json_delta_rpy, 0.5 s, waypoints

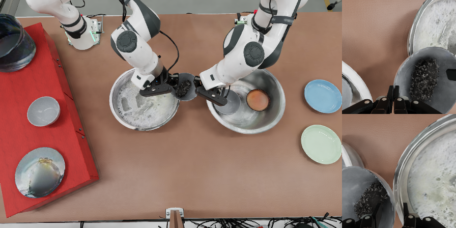R 440 0 224, -2 36 -93, 1 -93 -36, 36. L 462 129 228, -13 -32 -94, -34 -88 34, 5. Camera 850 1 1046, -33 0 -95, 2 100 -1

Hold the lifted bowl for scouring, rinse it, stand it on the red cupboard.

{"right": {"position": {"x": -2.2, "y": -2.1, "z": 0.1}, "rotation": {"roll": -0.2, "pitch": 0.1, "yaw": 0.0}, "grip": 0.37}, "left": {"position": {"x": 0.3, "y": -0.1, "z": 0.0}, "rotation": {"roll": 0.0, "pitch": 0.0, "yaw": -0.1}, "grip": 0.00}}
